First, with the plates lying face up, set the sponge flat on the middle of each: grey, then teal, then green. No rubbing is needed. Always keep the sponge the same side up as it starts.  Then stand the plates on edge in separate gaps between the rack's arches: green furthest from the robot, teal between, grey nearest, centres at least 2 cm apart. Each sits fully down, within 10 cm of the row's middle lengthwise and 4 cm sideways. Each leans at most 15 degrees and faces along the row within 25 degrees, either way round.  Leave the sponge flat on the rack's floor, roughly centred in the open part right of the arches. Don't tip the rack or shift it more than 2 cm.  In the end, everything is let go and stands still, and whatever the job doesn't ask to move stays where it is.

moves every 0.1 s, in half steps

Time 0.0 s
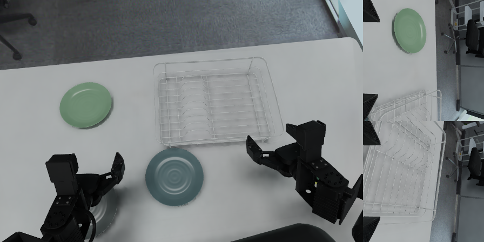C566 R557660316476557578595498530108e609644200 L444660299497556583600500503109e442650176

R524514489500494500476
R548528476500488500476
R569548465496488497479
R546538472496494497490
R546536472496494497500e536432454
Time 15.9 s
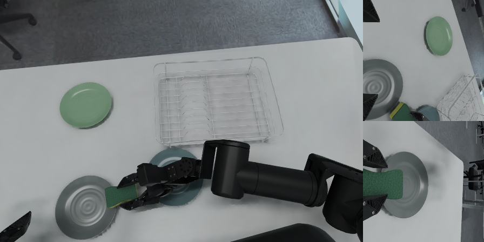C566 R457688273419554477473501596046e591640264 L402660268531571563590500456109e414606149

R575498526500488500490
R549496523502492500490
R550500521502492500490
R560496518502488500490
R577502528502488498490
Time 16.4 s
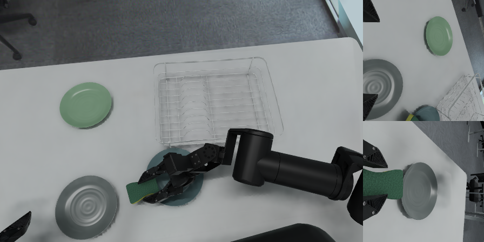C566 R472687277422554469463501593046e601635265 L402660268531571563590500456109e414606149

R551498523502492500490
R549510527502492500490
R555518526502488500490
R566528535502490498490
R545520524500494498490
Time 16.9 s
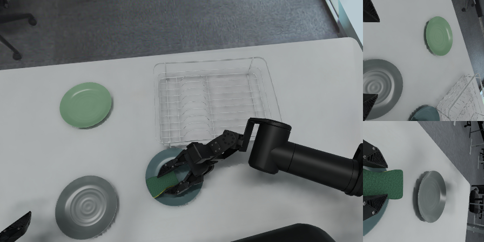C566 R486691282425554462455501590046e607631265 L402660268531571563590500456109e414606149

R529526522500496498490
R517526520
R516530518502498498490
R513524512
R511518510500496500490
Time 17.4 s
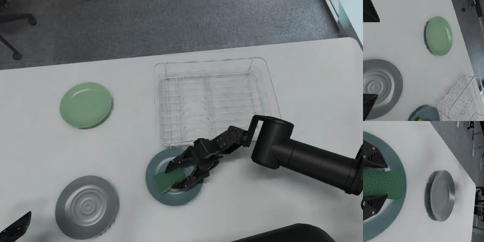C566 R490697287426554461453500589046e606632265 L402660268531571563590500456109e414606149

R509516507
R505514507
R507512507
R507512507
R507514505
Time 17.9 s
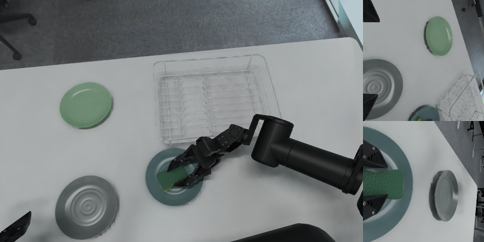C566 R491700289426554460453500588046e605633265 L402660268531571563590500456109e414606149

R506510503500498500490
R504506501500498500527
R502502502500498498527
R500500500502498498522
R500500500502498500509e499506496
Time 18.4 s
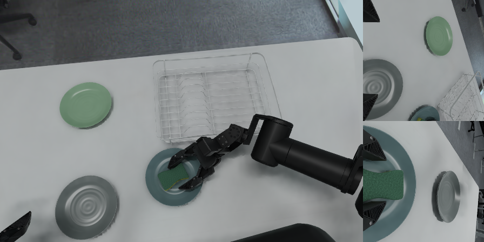C566 R492701289427555459452500588070e604633265 L402660268531571563590500456109e414606149

Re499506494
hold
hold
hold
hold
hold
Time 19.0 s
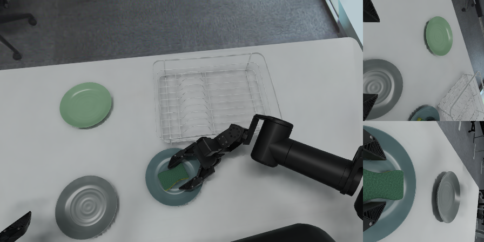C566 R492701289427555459452500587071e605633265 L402660268531571563590500456109e414606149

hold
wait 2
R502480498500514498500
R506460497501526496500
R521426495503530492500
R529406494504530486500
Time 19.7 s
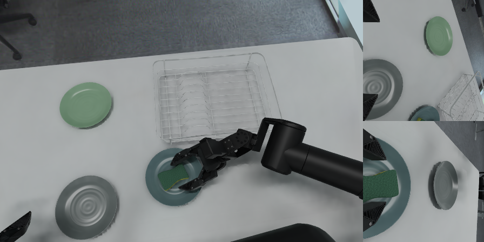C566 R494692289423559474469502595071e614628261 L402660268531571563590500456109e414606149

R546398506506526487500
R558404516506524487500
R566438533505516491500
R562462537505508495500
R565480539501508494500
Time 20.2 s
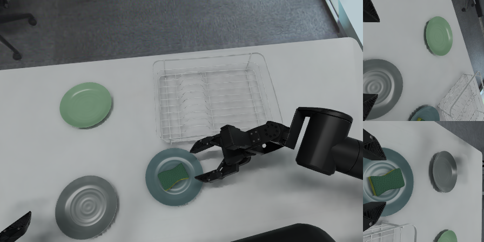C566 R509675294426566487483501599071e628615258 L402660268531571563590500456109e414606149

R539486523
R539488525503504496500
R551486529
R567484541501504496500
R542490530501506496500
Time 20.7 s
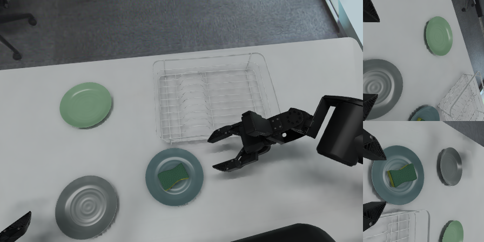C566 R521672301427568490486501599071e634608255 L402660268531571563590500456109e414606149

R540490530503506496500e512486487
R552486531501504496500e516482484
R567488541501506494500
R543492528
R539510523
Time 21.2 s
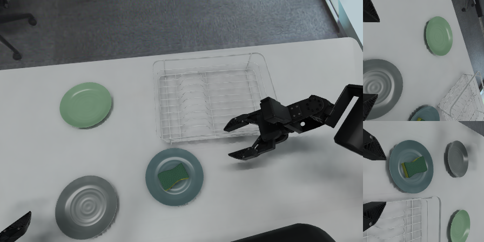C566 R531669308429570492489500599071e637603253 L402660268531571563590500456109e414606149

R549524525498502498500
R551544525499506496500
R532552514
R514538502
R510532497
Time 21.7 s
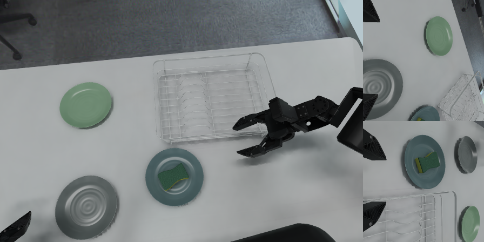C566 R539677312430571494491500600071e637604251 L402660268531571563590500456109e414606149

R510532499
R512534498
R506520489
R504510482
R503504480
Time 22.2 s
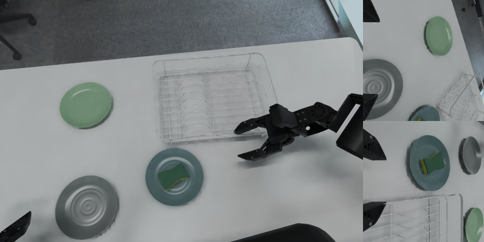C566 R541682311430571494491500600071e637605250 L402660268531571563590500456109e414606149

R503502480
R500502482
R500502482
R500502482
R502504482
